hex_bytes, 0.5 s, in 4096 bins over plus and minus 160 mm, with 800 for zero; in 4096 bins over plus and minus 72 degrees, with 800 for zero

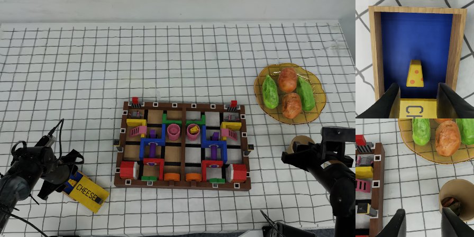R 313 625 218, 5 74 67, 100 0 -6, 27. L -303 805 176, -1 100 2, 50 -2 86, 28. Camera 866, 2 91 42, 100 -2 0

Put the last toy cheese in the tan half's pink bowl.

800800800800800800BA37F57F97F9800800800B94
